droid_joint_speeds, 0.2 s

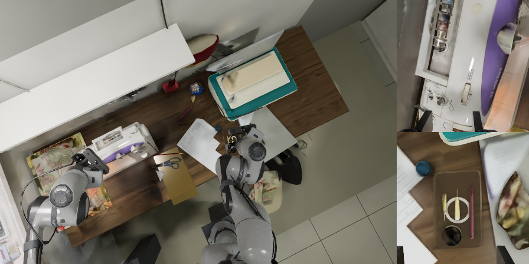R joints -21 -7 -12 -145 3 147 -24, 418 -563 195, 16 -4 -99, -22 -97 0, 88. L joints -18 2 -3 -113 10 133 47, 610 88 350, 33 0 -94, -91 -26 -32, 42. Camera 422 -338 1489, 10 -5 -99, -41 -91 0

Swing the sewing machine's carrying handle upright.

[0.00, 0.00, 0.00, 0.00, 0.00, 0.00, 0.00, 0.01, -0.02, 0.31, -0.04, 0.39, 0.06, -0.14, 0.39, 0.52]
